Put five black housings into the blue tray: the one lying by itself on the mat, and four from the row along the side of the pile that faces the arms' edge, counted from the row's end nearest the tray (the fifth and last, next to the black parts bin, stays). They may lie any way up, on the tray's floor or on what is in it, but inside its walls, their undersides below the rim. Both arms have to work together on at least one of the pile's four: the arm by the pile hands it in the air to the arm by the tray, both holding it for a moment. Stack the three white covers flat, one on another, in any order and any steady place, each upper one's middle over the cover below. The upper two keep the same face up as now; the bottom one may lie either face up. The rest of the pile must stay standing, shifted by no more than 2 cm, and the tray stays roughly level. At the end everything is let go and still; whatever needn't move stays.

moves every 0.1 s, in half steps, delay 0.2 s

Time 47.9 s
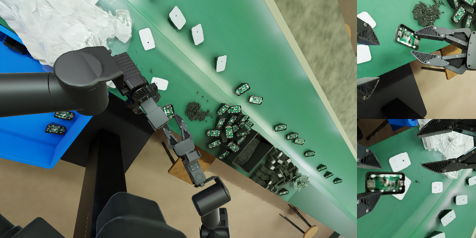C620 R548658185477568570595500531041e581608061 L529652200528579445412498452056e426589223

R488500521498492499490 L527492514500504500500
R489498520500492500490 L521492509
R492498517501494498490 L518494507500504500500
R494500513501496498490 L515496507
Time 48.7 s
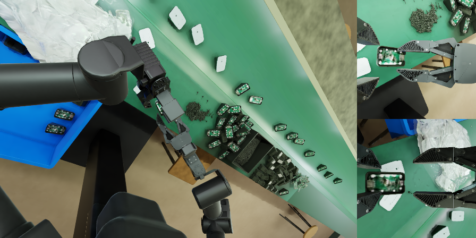C620 R544658191470568567591500541041e584611070 L536650203525579444410498457056e435593225

L504498501
hold
hold
L503512493501502498500
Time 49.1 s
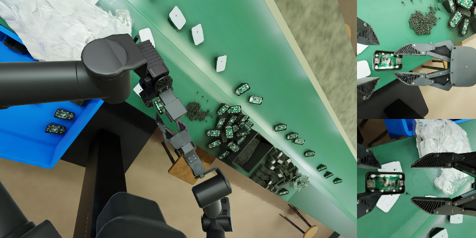C620 R543658192469568567591500542041e584611071 L537649204525579444410498457056e437594225

L507524485
L508528481
L508526481
L507520485
L506514487
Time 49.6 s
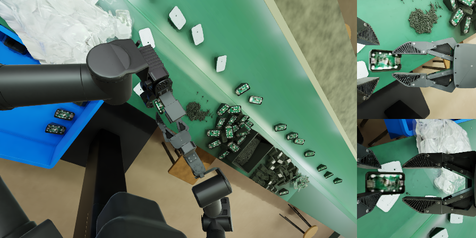C620 R543658192469568567591500542041e584611071 L539654201525579444410499457056e438596224

L503508493500502500460
L502504497500502500460
L500500500500500500460
L500498500500500500460
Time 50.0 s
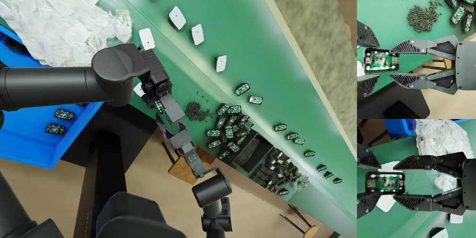C620 R543658192469568566591500542041e584611071 L539656200525579444409499458042e439597223

L501498498500500500460
L501498498498500499460
R502500501500500500523
R502500501500500500523
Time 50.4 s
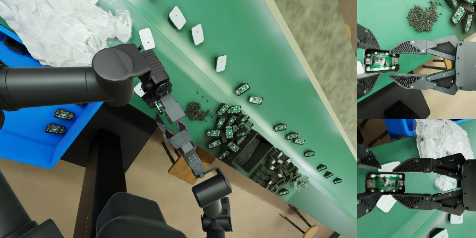C620 R543658192469568566591500542041e584611071 L539656200525579444409499458042e439597223

R500498500500500500521
R500500500500500500509
R508488483 L486502514500496500490
R518474468 L472502526500492500490
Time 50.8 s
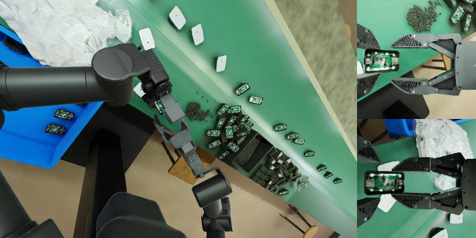C620 R543658192469568567591500542062e585611070 L539656199525579444409499458042e437596223

R528474456500512500500 L447506519500488500490
R532480451500524500500 L433508500501486498490
R519490457499520502500 L442508492500490500490
R518496461499518502494 L444508483499490502490
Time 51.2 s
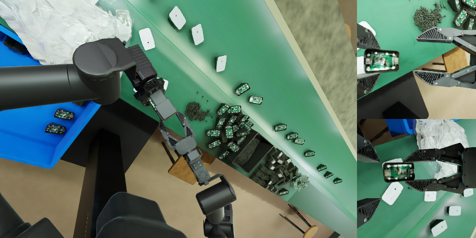C620 R549653185475567570594499534062e584607063 L531657202530578446413500451042e429592222

R526498462500520500494 L440508475498488499490
R526498454500520500495 L427512470499488502490
R513500467499512502500 L452508480499492502490
R514504470499514502500 L453508478499492502490
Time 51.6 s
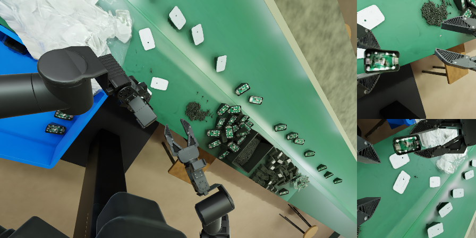C620 R554652178485567573598498521058e578603053 L519658198535578448417500444042e417582220

R526502467502518501500 L446508472498488499490
R528506456500520500500 L428512465499488502490
R518508468498514499500 L450508476499494502490
R514506470499514502500 L447508480499494502490
